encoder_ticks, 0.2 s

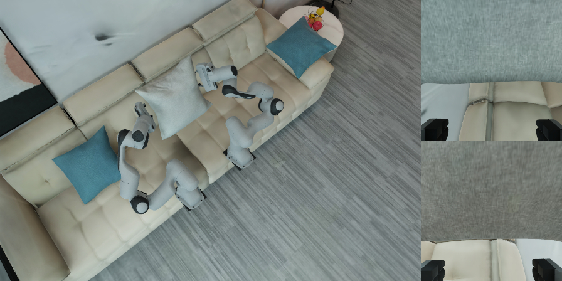R joints 82 -100 -49 -146 -69 121 -10, 417 -212 977, 64 61 -46, 60 -4 80, 78. L joints -84 -99 47 -145 71 120 96, 413 197 988, 66 -60 -46, -60 -5 -80, 78. Camera -700 583 2792, 34 -28 -90, -64 -77 0
2979,906,1490,391,1264,3430,1931,78,1087,919,2580,394,2858,3417,3139,78

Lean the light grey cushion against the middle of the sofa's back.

2980,948,1406,361,1202,3526,1956,78,1093,941,2674,356,2913,3511,3132,78
